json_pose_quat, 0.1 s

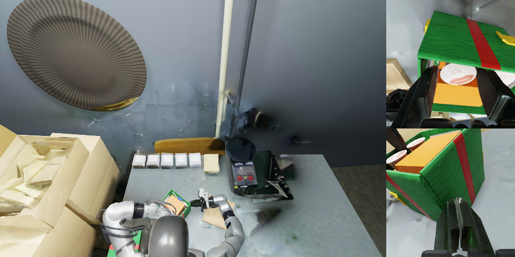R 288 -55 68, 3 96 -27, 94 -12 -33, 0. L 214 44 112, 22 -9 -97, 46 89 2, 43. Camera -50 -46 1071, 66 -4 -75, -4 -100 1
{"right": {"position": [0.288, -0.055, 0.068], "rotation": [0.490, -0.660, -0.446, -0.353], "gripper": 0.000}, "left": {"position": [0.214, 0.044, 0.112], "rotation": [0.119, 0.237, 0.964, -0.017], "gripper": 0.043}}

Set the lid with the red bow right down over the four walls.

{"left": {"position": [0.214, 0.046, 0.123], "rotation": [0.119, 0.237, 0.964, -0.015], "gripper": 0.042}}
